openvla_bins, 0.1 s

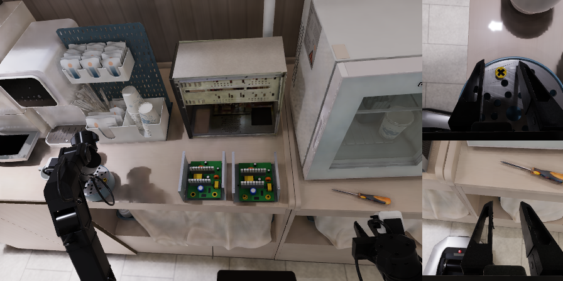R 364 204 649, 6 -35 94, 99 -8 -9, 27. L -453 141 921, -55 45 70, 5 -83 56, 31. Camera 845, -12 -56 -82

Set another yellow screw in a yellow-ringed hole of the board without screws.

128 128 128 128 128 128 72 128 127 127 128 128 128 81
